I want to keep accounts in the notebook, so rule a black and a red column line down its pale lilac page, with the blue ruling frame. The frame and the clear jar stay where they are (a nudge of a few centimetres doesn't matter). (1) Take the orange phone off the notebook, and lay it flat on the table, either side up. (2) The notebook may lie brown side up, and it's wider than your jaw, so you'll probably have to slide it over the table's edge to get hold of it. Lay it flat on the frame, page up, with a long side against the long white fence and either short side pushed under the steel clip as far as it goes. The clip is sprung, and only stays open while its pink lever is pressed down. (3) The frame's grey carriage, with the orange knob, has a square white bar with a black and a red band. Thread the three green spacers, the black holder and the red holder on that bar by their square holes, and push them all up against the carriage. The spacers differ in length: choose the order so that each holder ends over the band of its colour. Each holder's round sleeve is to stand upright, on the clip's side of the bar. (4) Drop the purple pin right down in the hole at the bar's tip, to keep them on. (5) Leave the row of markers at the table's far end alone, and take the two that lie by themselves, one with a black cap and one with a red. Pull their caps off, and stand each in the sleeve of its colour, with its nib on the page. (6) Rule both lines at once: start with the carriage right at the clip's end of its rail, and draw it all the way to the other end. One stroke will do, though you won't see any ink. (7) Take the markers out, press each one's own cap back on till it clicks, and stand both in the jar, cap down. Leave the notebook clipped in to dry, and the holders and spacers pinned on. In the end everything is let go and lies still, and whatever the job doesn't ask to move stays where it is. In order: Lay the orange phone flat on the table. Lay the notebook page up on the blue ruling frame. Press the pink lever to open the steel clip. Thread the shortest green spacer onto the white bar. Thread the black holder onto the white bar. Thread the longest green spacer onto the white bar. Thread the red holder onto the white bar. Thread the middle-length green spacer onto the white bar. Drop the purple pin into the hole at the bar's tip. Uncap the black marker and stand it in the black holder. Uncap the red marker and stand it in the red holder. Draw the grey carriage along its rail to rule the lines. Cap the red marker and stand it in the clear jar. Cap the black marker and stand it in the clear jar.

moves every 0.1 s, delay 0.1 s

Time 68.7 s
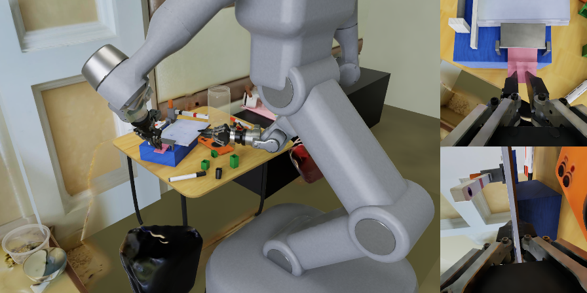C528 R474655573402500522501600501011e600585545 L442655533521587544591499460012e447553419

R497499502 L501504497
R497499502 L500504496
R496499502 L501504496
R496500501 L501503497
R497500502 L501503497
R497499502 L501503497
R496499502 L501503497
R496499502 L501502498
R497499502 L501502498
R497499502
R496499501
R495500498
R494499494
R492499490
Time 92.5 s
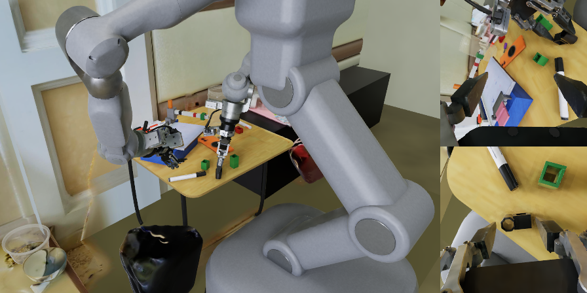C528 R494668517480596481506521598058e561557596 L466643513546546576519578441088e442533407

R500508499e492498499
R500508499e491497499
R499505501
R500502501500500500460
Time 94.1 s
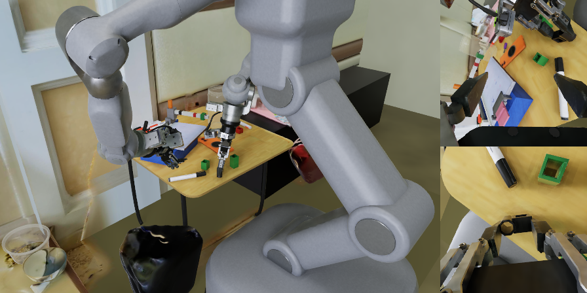C528 R495666518481596481508521598042e560554598 L466643513546546576519578441088e442533407

R497460528504505499490
R496469535504505500490
R495478535503504500490
R498486534503504499490
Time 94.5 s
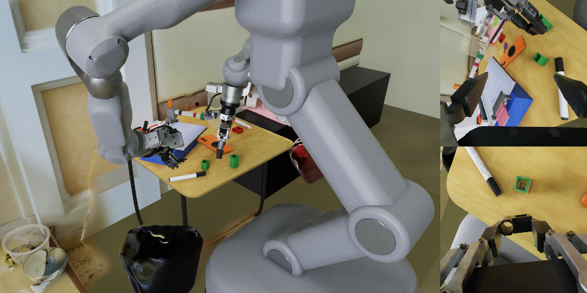C528 R495655530482598487515516598042e564547604 L466643513546546576519578441088e442533407

R496487535503504500490
R497488536503504500490e506479513
R497489536503503500490e504478513
R496490536503503500490
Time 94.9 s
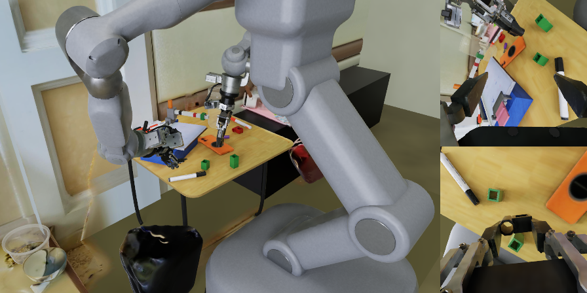C528 R494650544482598492520511597042e568540609 L466643513546546576519578441088e442533407

R497492537503504500490
R496492536503504500490
R495493538504504499490e502481508
R493493537504504500490e499481508
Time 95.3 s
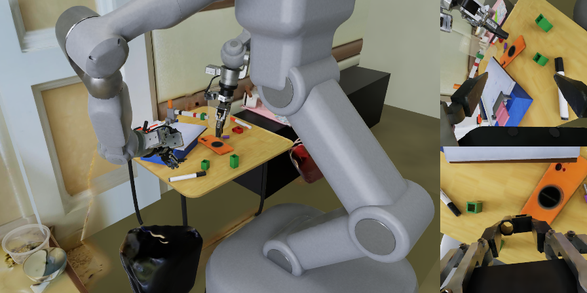C528 R494648556483598496524508597042e571535612 L466643513546546576519578441088e442533407

R493494536503503500490
R497497524502503500490
R495498520503503500490
R494498516503503500490e492491502
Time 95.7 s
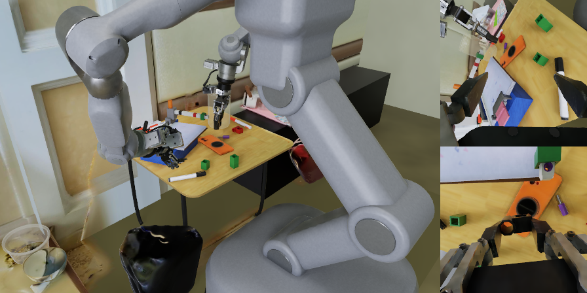C528 R492646568483599501529504596042e571529614 L466643513546546576519578441088e442533407

R492497517503503500490e489489502
R493497514502502500490
R494498511502502500490
R495499509
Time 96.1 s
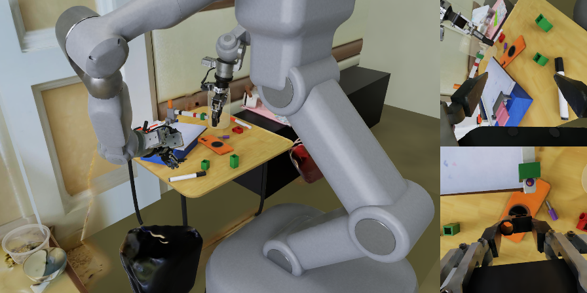C528 R490646574484599505532501595042e569526615 L466643513546546576519578441088e442533407

R495499507501502500490
R495499507e491492501
R495498507501502500490e490490501
R496498508
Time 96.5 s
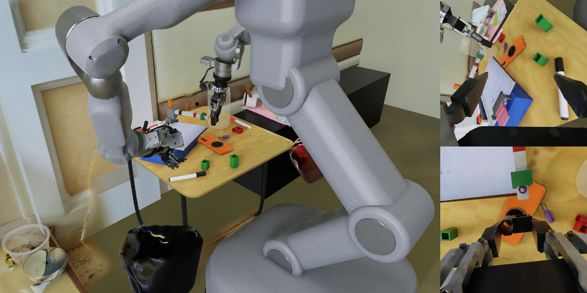C528 R488645576484599506535500594042e567525615 L466643513546546576519578441088e442533407

R497499505
R498500501
hold
hold
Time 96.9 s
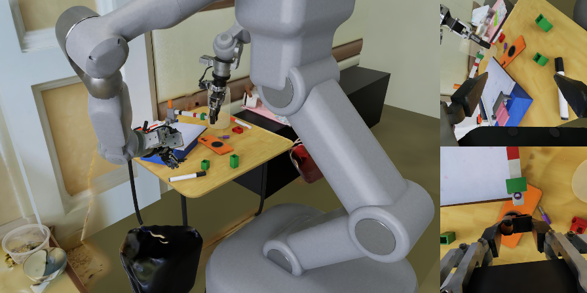C528 R488645577484598507535499594042e566524615 L466643513546546576519578441088e442533407

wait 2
R499501500
R498501501500500498490
R496501501
R493499503
R493499503e491492500
R493499502e490490500
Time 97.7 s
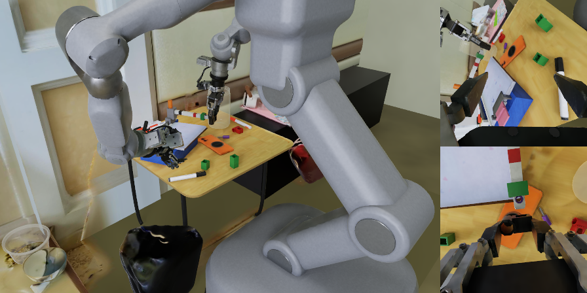C528 R486646577486599506535499593042e563524615 L466643513546546576519578441088e442533407

R496499503
R499500502
hold
hold
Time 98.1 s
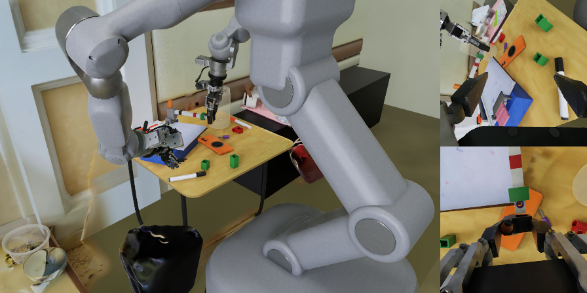C528 R485646578486599507535499594042e561522615 L466643513546546576519578441088e442533407

hold
R498500501
R498500501
R497500500
R497499500
R497499500e493492500
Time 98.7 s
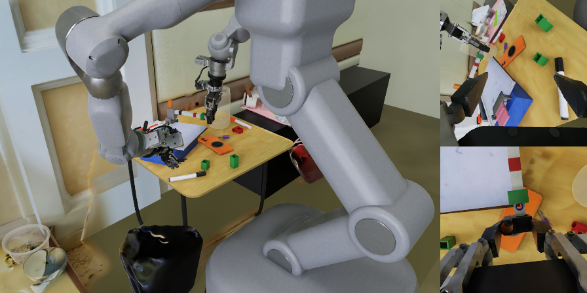C528 R485646578486599507535499594042e561522615 L466643513546546576519578441088e442533407

R497499500e492491500
R496499502
R496500502
R496500502
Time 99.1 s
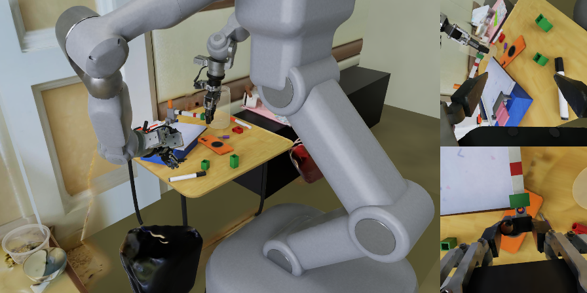C528 R483646578486599507535499594042e558520615 L466643513546546576519578441088e442533407

R495500502
R495500502e494495499
R495500502e495495500
R496500504
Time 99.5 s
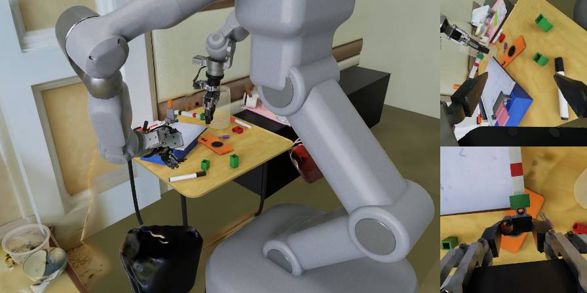C528 R483645578487599506535499594042e557519614 L466643513546546576519578441088e442533407

R496500504
R496500504
R496500504
R496500504
R496500504
R496500504
R496500504
R496500504
R496500504
R496500504
R501500502
R504500501
R507500500
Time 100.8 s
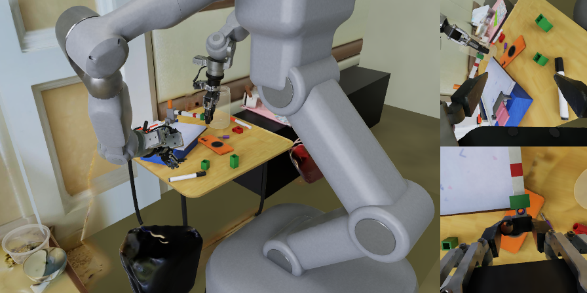C528 R483645578485599507535499594042e557518615 L466643513546546576519578441088e442533407

R507501499
R507501498
R507500496
R509501495
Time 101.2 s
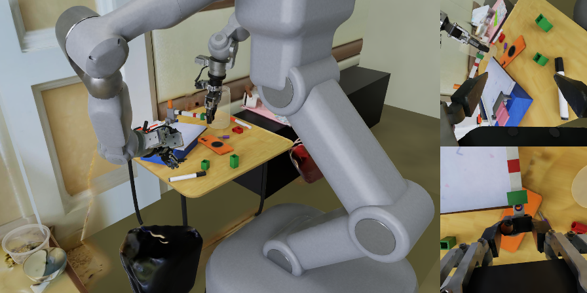C528 R485645578485599507535499593042e558518615 L466643513546546576519578441088e442533407

R509501495
R507501496e500496501
R504500497e498496500
hold
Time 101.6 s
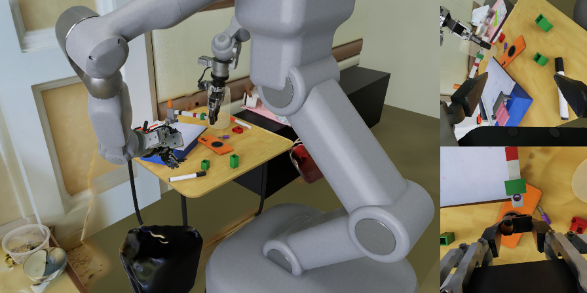C528 R488646577486599507536498593042e559518615 L466643513546546576519578441088e442533407

R499499498
R500500497
R500500498
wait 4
R500500498
R499500497
R497500498
R495500500
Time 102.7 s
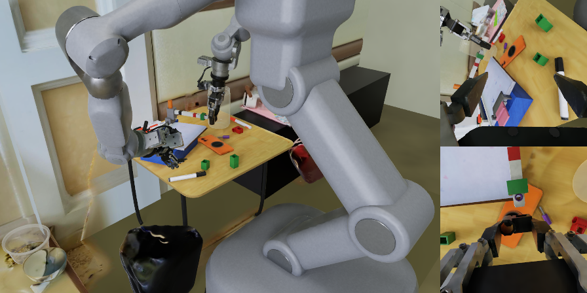C528 R487646577486599507535499594042e558517615 L466643513546546576519578441088e442533407

R494500502
R494500502
R496500502
R498500501
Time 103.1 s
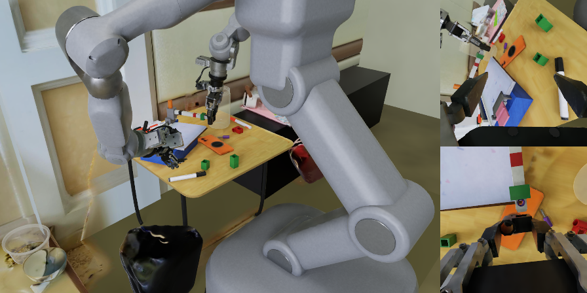C528 R485646577486599507535499594042e557518615 L466643513546546576519578441088e442533407

hold
hold
R498499501
R498499501
R497500501
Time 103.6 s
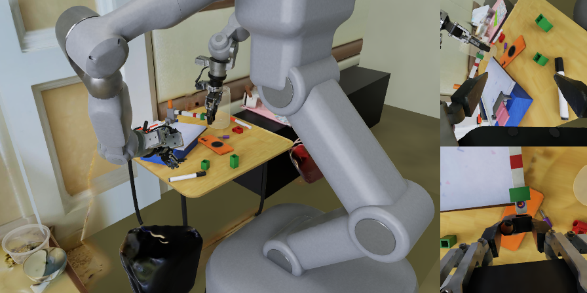C528 R485646577486599507535499594042e557518615 L466643513546546576519578441088e442533407

R497500501
R497499502
R497499502
R496499502
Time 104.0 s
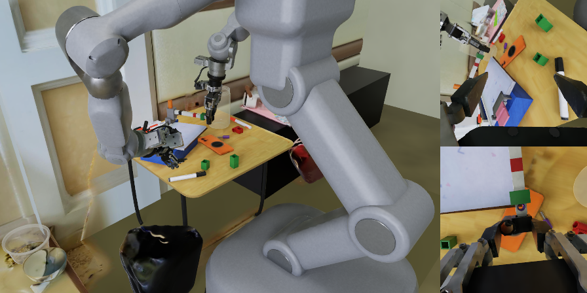C528 R484646578486599507535499594042e557518615 L466643513546546576519578441088e442533407

R495499502
R495500502
R494500503e494494499
R495500503e495494500
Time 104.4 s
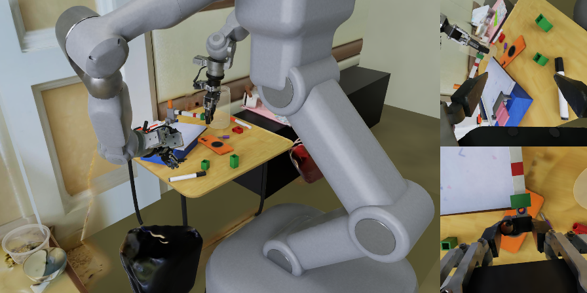C528 R483646577486599506535499594042e556517614 L466643513546546576519578441088e442533407

R496500505
R496500505
R496500505
R496500505
R496500505
R496500505
R496500505
R496500505
R496500505
R496500505
R496500505
R496500505
R501500503
R504500502
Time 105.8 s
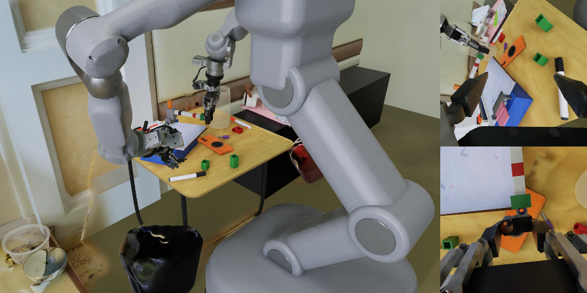C528 R483645577486599506535499594042e555516614 L466643513546546576519578441088e442533407

R507500501
R507500499
R506500498
R507500498
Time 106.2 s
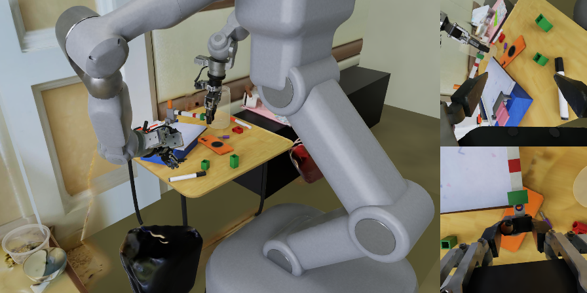C528 R484645578486599507535499594042e556516615 L466643513546546576519578441088e442533407

R509501497
R509501497
R506501497
R504501499
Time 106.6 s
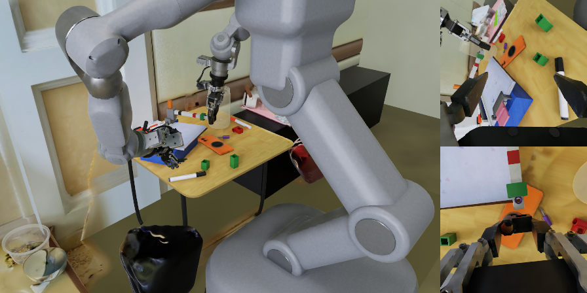C528 R487645577485599507535499594042e557516615 L466643513546546576519578441088e442533407

hold
hold
hold
hold
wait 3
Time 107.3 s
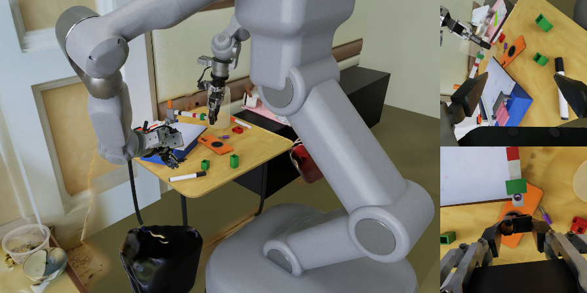C528 R487646577486599507535499594042e557516615 L466643513546546576519578441088e442533407

hold
R499500499
R498500498
R496500499
R494500501
R492499503
R492499502
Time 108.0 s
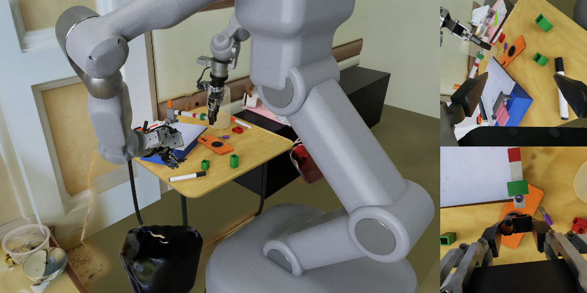C528 R487646577486599507535499594042e557516615 L466643513546546576519578441088e442533407

R494499501
R497499501
R498499501
R498499501
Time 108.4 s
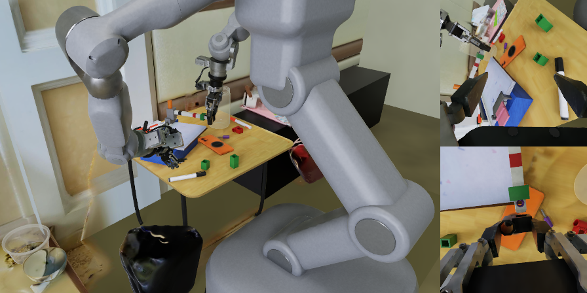C528 R485646577486599507535499594042e556516615 L466643513546546576519578441088e442533407

R498499501
R498499501
R498499501
R498499501
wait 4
R499500500499500501490
R498500501
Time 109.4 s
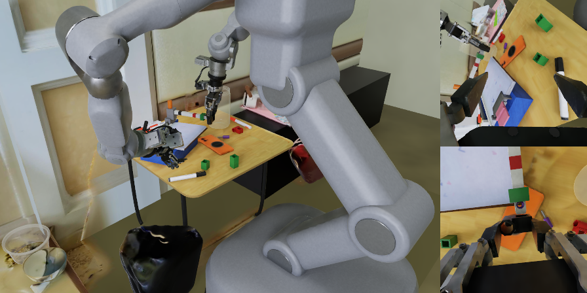C528 R485645577485599506535500594042e556516615 L466643513546546576519578441088e442533407

R499501503
R499501502
R499501501
R498500501
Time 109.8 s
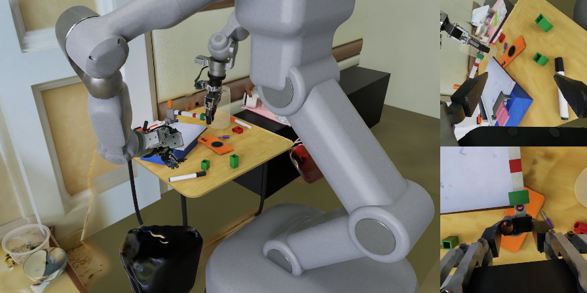C528 R484646577485599506535500594042e556516615 L466643513546546576519578441088e442533407

R497500501
R496500501
R496500502
R495501502
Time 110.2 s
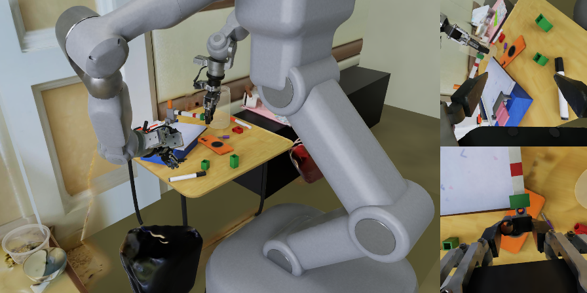C528 R483645578485599506535500594042e555516614 L466643513546546576519578441088e442533407

R496501502e494497499
R496501503e495497499
R497501505
R497501505
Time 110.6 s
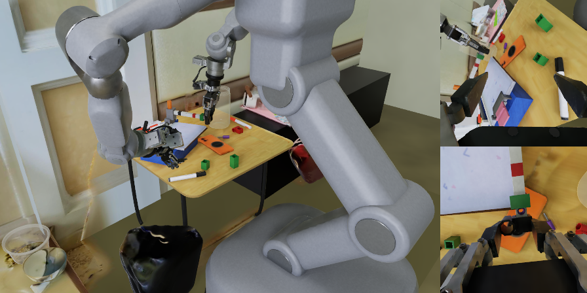C528 R483645577486599505534500594042e554515614 L466643513546546576519578441088e442533407

R497501505
R497501505
R497501505
R497501505
R497501505
R497501505
R497501505
R497501505
R497501505
R502501504
R505501502
R508501501
R508501499
